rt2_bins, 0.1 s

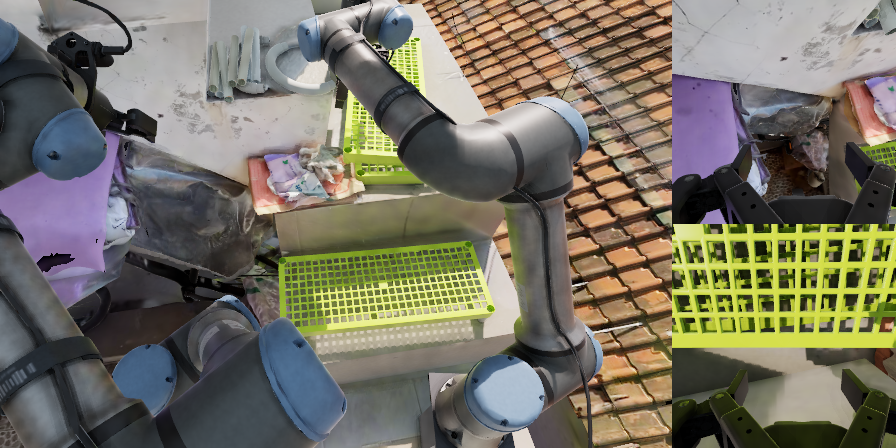R 719 -13 355, 1 16 -99, -100 4 0, 88. L 379 369 517, 48 0 -88, 0 -100 0, 87. Camera -153 -29 1019, 57 2 -82, 3 -100 0

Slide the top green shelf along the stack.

0 128 128 122 128 128 128 38 128 128 128 128 128 128 1
